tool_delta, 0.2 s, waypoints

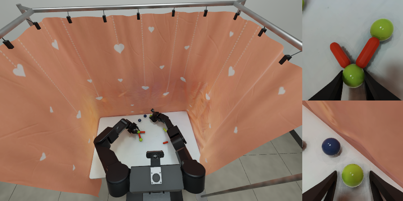R -3 1230 769, -59 64 50, 65 1 76, 52. L -139 1226 585, 62 77 -13, -58 35 -74, 33. Camera 1252, 0 78 63, 100 1 0

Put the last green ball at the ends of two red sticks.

R500499500500499498499 L500500501501500499493
